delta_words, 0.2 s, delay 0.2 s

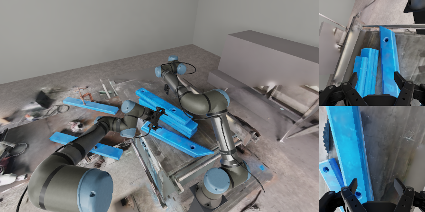R 105 776 1066, -1 100 -8, 76 6 65, 88. L 33 729 674, 67 69 26, -40 64 -65, 88. Camera 993, 0 66 75, 100 0 0

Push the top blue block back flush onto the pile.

R left 126 down 26 near 4 tipaway 5 ccw 6 tipright 1 open 1 L right 0 tipaway 0 close 1
